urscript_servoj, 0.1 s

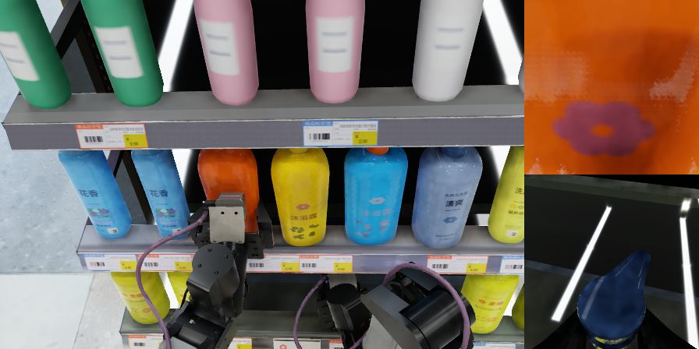R joints 37 121 35 58 21 10, 383 -11 13, 87 22 -44, 25 -97 1, 32. L joints -23 54 36 21 -23 1, 343 154 341, 100 0 5, 0 -100 0, 79. Camera -246 5 1077, 66 11 -74, 7 -99 -8
servoj([0.6491, 2.1111, 0.6075, 1.0165, 0.3585, 0.1738]) # right
rq_move(164) # right
servoj([-0.4056, 0.9435, 0.6226, 0.3712, -0.4010, 0.0199]) # left
rq_move(30) # left

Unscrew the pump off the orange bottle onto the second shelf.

servoj([0.6491, 2.1111, 0.6075, 1.0165, 0.3585, 0.1722]) # right
rq_move(255) # right
servoj([-0.4056, 0.9455, 0.6177, 0.3711, -0.4029, 0.0164]) # left
rq_move(143) # left
